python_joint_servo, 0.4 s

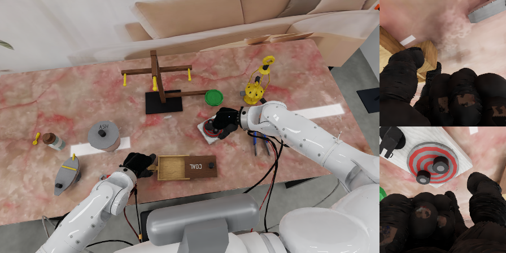R joints -57 -28 30 -92 -45 -32 3, 402 -188 85, -32 38 -87, -80 -60 3, 33, tips 8 -123 200, 6 -170 199, 8 -122 130, 21 -121 123, 31 -118 111. L joints 97 -48 -50 -113 62 13 -20, 319 89 25, -14 -49 -86, 99 -4 -14, 21, tips -4 125 187, -7 163 190, -1 122 125, 9 123 120, 18 125 100. Camera 78 -32 914, 40 -7 -91, -17 -99 0
right.servo_j([-0.993, -0.487, 0.516, -1.614, -0.793, -0.556, 0.056])
right.gripper.move(0.033)
right.move_thumb(0.008, -0.123, 0.200)
right.move_index(0.006, -0.170, 0.199)
right.move_middle(0.008, -0.122, 0.130)
right.move_ring(0.021, -0.121, 0.123)
right.move_little(0.031, -0.118, 0.111)
left.servo_j([1.697, -0.841, -0.881, -1.965, 1.087, 0.224, -0.358])
left.gripper.move(0.021)
left.move_thumb(-0.004, 0.125, 0.187)
left.move_index(-0.007, 0.163, 0.190)
left.move_middle(-0.001, 0.122, 0.125)
left.move_ring(0.009, 0.123, 0.120)
left.move_little(0.018, 0.125, 0.100)

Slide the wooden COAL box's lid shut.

right.servo_j([-1.164, -0.335, 0.500, -1.897, -0.762, -0.249, 0.028])
right.gripper.move(0.035)
left.gripper.move(0.000)
left.move_index(-0.008, 0.163, 0.190)
